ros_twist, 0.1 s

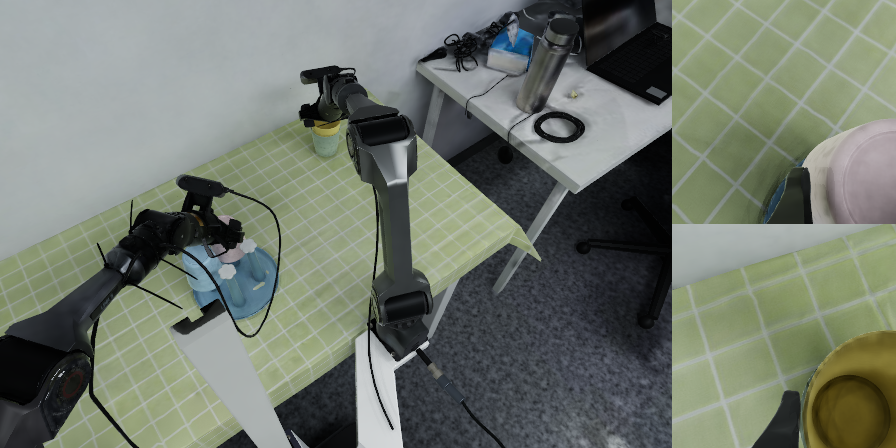R 497 -492 115, 52 -19 -84, -34 -94 0, 75. L 337 -123 142, 37 -47 -80, -78 -62 0, 68. Camera -208 -3 878, 46 -34 -82, -59 -81 0

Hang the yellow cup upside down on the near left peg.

right_twist: {linear: {x: -0.013, y: 0.026, z: 0.199}, angular: {x: 0.12, y: 0.01, z: -0.05}}
right_gripper: {position: 0.064}
left_twist: {linear: {x: -0.044, y: 0.068, z: 0.156}, angular: {x: -0.32, y: 0.31, z: 0.23}}
left_gripper: {position: 0.067}
